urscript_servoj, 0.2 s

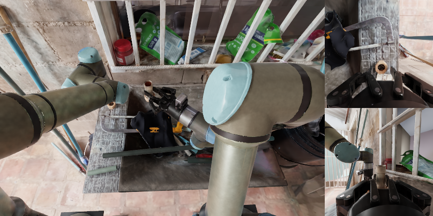R joints 88 -52 133 -261 -39 -179, 498 29 219, 65 76 0, 76 -65 0, 32. L joints 71 -67 108 -132 -90 -17, 572 249 38, 0 0 -100, 2 100 0, 60. Camera 80 -1 757, 53 -3 -85, -3 -100 1
servoj([1.5429, -0.9116, 2.3208, -4.5552, -0.6788, -3.1299]) # right
rq_move(161) # right
servoj([1.2469, -1.1725, 1.8921, -2.3014, -1.5792, -0.2881]) # left
rq_move(79) # left

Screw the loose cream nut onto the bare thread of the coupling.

rq_move(254) # right
servoj([1.2475, -1.1454, 1.9017, -2.3327, -1.5814, -0.3035]) # left
rq_move(80) # left
